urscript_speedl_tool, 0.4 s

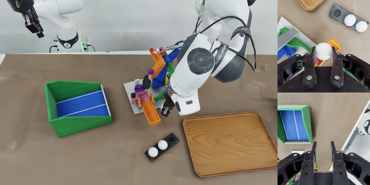R -366 556 673, 13 99 4, -32 0 95, 29. L 122 724 442, -12 97 19, -47 11 -87, 39. Camera 896, 2 82 58, 100 -2 0

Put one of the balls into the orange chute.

speedl(in_tool([0.000, 0.000, 0.000, 0.00, 0.00, 0.00]), a=5) # right
rq_move(172) # right
speedl(in_tool([-0.123, -0.030, 0.058, 0.28, -0.33, 1.04]), a=5) # left
rq_move(254) # left
